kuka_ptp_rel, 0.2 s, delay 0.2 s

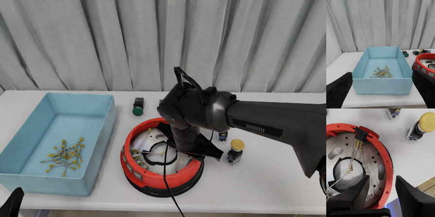R joints 41 114 -82 -20 60 83, 347 -86 101, 28 -18 -94, -56 -83 -1, 45. L joints -3 0 2 7 13 -8, 185 285 195, 99 -3 -13, -3 -100 -1, 101. Camera -2 -16 552, 75 0 -66, -1 -100 -1

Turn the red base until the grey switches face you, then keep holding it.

R: PTP_REL {A1 0.04, A2 0.04, A3 -0.07, A4 0.01, A5 -0.01, A6 0.04}
R: GRIP(44.9)
